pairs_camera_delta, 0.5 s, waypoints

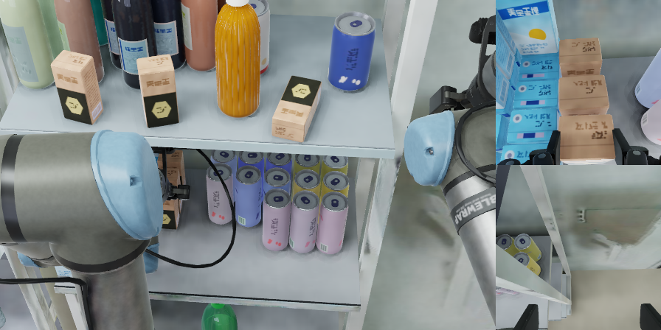R 343 -68 1041, 4 24 97, 100 7 -6, 88. L -175 57 1387, 6 11 99, 100 7 -6, 48. Camera 1145, 0 -69 -72

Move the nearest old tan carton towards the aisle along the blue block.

L: position x=+2 y=+0 z=-18 rotation rx=+0.2 ry=+0.0 rz=+0.0 grip=-19
